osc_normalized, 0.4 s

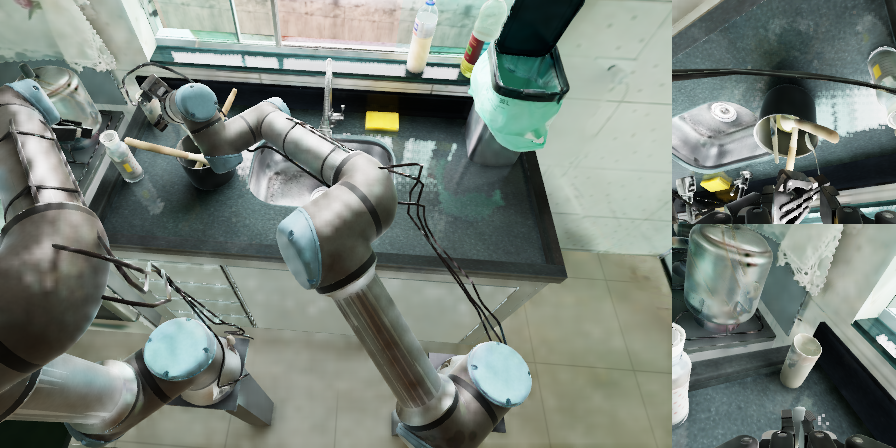R 605 502 222, 53 58 -61, 84 -47 28, 7. L 398 579 354, 55 -44 -71, 52 85 -13, 36. Camera -167 6 968, 52 2 -85, 7 -100 2

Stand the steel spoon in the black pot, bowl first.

[0.006, -0.022, -0.188, 0.000, 0.000, 0.000, 1.00, 0.000, 0.000, 0.000, 0.000, 0.000, 0.000, 0.17]
